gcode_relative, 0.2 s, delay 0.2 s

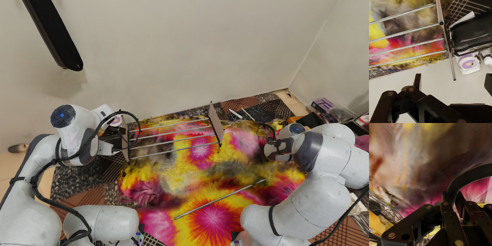R 552 -527 83, 36 -15 -92, 28 96 -5, 14. L 353 364 391, 48 1 -88, 0 100 1, 88. Camera -117 6 1064, 63 4 -77, 7 -100 0

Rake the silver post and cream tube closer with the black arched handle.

T1 G91 G1 X-1.3 Y-0.1 Z-18.6 A0.3 B0.0 C0.1 S0.5
